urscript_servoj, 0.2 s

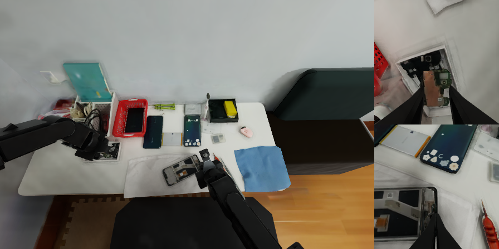R joints 12 3 26 -83 2 -3 26, 412 -32 16, 65 29 -71, 41 -91 0, 1. L joints 39 -52 -77 77 -7 -49 -15, 456 358 50, 9 -3 -100, -95 30 -9, 34. Torso joints 220. Base. Camera 217 25 669, 50 0 -86, 0 -100 0
servoj([0.2163, 0.0458, 0.4603, -1.4556, 0.0376, -0.0548, 0.4533]) # right
rq_move(253) # right
servoj([0.6818, -0.9054, -1.3514, 1.3433, -0.1309, -0.8639, -0.2649]) # left
rq_move(170) # left
set_torso([0.220])
set_base([0.000, 0.000, 0.0000])

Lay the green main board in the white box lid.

rq_move(255) # right
servoj([0.6633, -0.9219, -1.3191, 1.3078, -0.1327, -0.8560, -0.2369]) # left
rq_move(187) # left
set_base([0.000, 0.000, -0.0001])
